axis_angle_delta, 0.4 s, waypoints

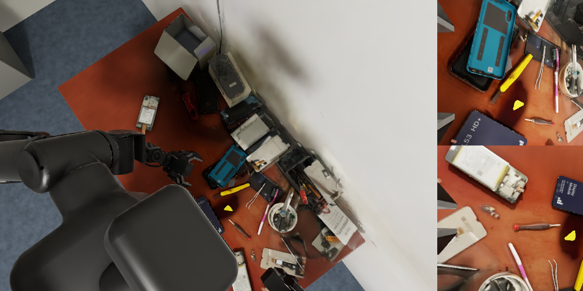R 168 -308 128, -4 28 -96, 99 16 1, 23. L 153 125 81, 35 -57 -74, -87 -49 -3, 90. Camera 187 28 1048, 10 13 -99, 81 -59 0

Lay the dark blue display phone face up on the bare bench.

right gripper: 2.4
left position: -4.9 -12.0 -3.1; rotation: 0.21 0.09 -0.97 28.0; gripper: 9.0
